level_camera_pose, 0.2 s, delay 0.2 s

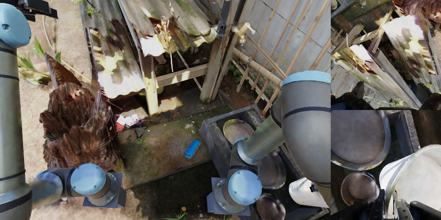R 690 933 170, -1 100 8, 100 1 5, 13. L -373 314 557, 32 68 66, -95 24 21, 88. Camera 1269, -1 83 55, 100 1 0
R673733293499600508600501505013 L407578389532568566405524521088

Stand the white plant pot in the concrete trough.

R673737292499600508600501505000 L407579389532568566405524521088
